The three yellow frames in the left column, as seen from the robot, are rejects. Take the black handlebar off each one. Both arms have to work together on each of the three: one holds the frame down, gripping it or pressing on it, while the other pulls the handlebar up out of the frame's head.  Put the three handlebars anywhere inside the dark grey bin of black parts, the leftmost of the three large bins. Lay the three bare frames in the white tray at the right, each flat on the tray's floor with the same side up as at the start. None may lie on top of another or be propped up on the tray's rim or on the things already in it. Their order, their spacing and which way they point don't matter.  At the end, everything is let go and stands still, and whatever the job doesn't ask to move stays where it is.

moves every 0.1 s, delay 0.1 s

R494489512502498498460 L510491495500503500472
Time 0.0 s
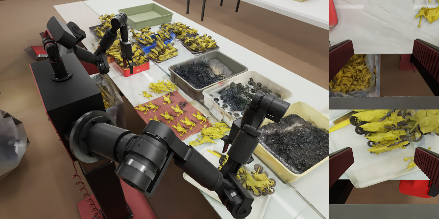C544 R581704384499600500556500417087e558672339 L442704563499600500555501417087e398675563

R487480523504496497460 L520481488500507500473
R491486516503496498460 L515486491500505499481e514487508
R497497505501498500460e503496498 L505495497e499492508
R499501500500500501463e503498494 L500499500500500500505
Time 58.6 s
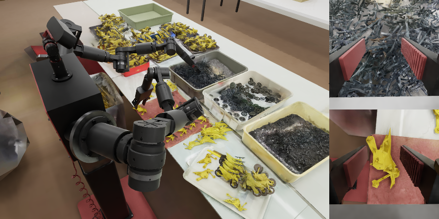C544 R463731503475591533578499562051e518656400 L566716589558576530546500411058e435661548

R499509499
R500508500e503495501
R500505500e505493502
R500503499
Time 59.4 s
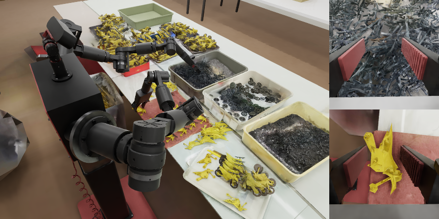C544 R462735503474591532578500562043e518656400 L566716589558576530546500411058e435661548

R500500500500500500481
R500500500500500500484
R500500500500500500484
R500500500500500500484
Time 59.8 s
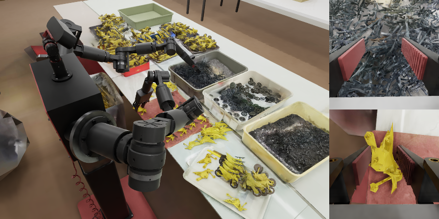C544 R463735503474591533578500562040e520655400 L566716589558576530546500411058e435661548

R502483497 L498486499
R505467494 L496471497
R514460483500495500490 L488464489
R522458474500491500490 L482462481
R527460468500491500490 L478463477
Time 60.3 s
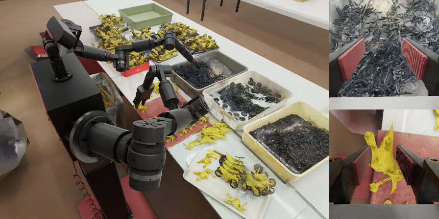C544 R467721495472591530574501567040e528652397 L562702584558576530545500411058e434661550

R529462466501491500490 L474467475
R530464466501491500490 L473469475
R530464465500491500490 L473470475
R529464466500491500490 L473469475
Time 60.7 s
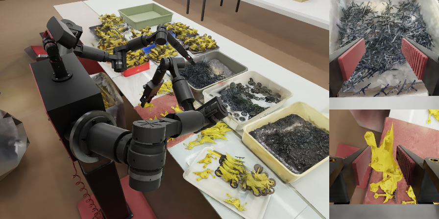C544 R478705481468591526564501577040e542648390 L550689574558576530546500411058e431663551

R529464466500491499490 L474469475
R529463466500491499490 L474469474
R529463466500491500490 L473468474
R518479480500495500490 L485481485
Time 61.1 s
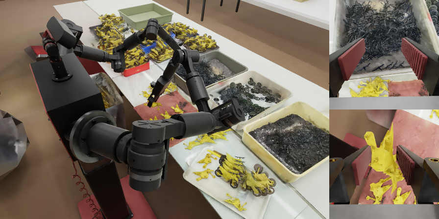C544 R490690466465591521552501586040e552643384 L538677564557576530547500412058e431663551

R506494495 L497495496
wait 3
R503501499e501503497
R510503496500499502490e504509491
R519508490500498504490e506518482
